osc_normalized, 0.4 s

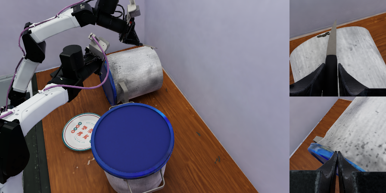R 429 163 273, 75 65 -11, 58 -73 -35, 0. L 600 205 286, 85 -27 -46, -31 -95 0, 17. Camera 319 -508 786, 26 60 -75, 92 -40 0

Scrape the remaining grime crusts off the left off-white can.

[0.000, 0.000, 0.000, -0.001, 0.001, 0.000, 1.00, -0.089, 0.116, -0.031, 0.007, 0.099, 0.005, 1.00]
